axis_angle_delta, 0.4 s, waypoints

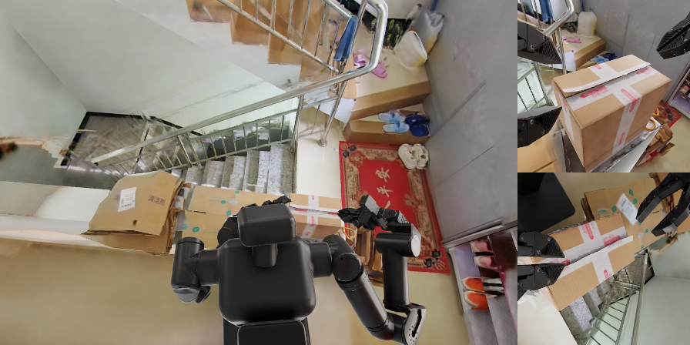R 229 -354 318, 38 54 -75, 82 -57 1, 7. L 287 -117 311, 42 -63 -66, -51 43 -74, 61. Camera -124 17 1450, 46 -2 -89, -6 -100 -1

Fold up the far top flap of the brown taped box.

right position: -0.4 0.4 -0.8; rotation: -0.27 0.34 0.90 1.7; gripper: 0.0
left position: -0.2 -4.5 0.7; rotation: 0.44 -0.44 -0.78 8.0; gripper: 5.6
